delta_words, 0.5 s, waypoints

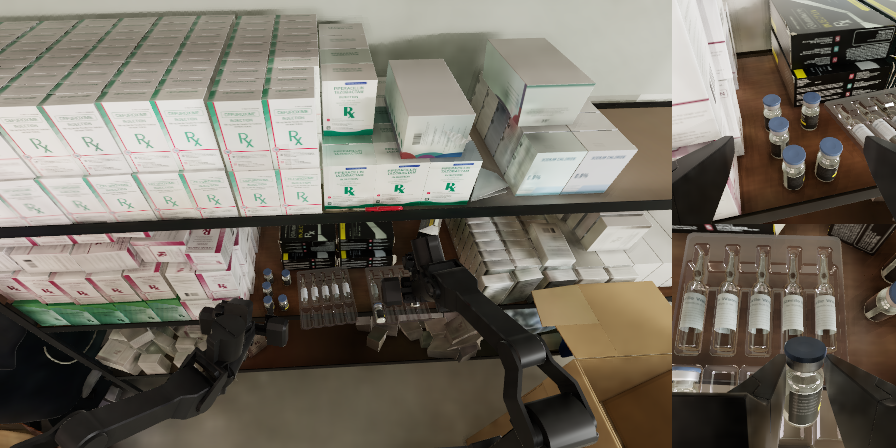R 195 758 444, -4 88 48, 100 -1 9, 16. L -184 727 385, 14 38 92, 99 1 -15, 69. Camera 853, 0 75 66, 100 0 0

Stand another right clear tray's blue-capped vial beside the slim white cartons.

R right 80 down 16 away 10 tipaway 33 tipleft 4 close 14 L right 0 close 1
